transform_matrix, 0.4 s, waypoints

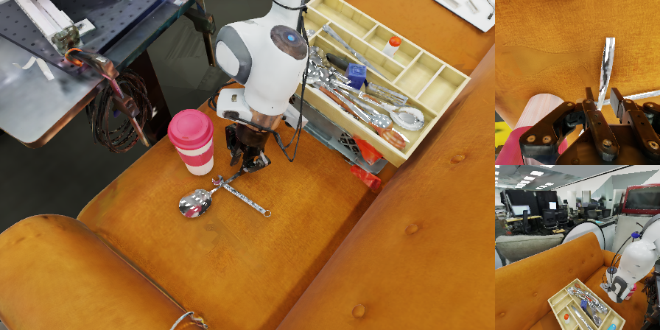R 403 -41 42, -13 -30 -95, 95 -32 -2, 27. Camera 611 -325 730, -25 38 -89, 85 53 -1
matrix: 0.300 0.946 -0.127 0.403 0.897 -0.325 -0.301 -0.041 -0.326 -0.024 -0.945 0.042; gripper: 0.027

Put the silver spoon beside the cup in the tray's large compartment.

matrix: 0.297 0.947 -0.119 0.408 0.891 -0.320 -0.322 -0.053 -0.343 -0.011 -0.939 0.020
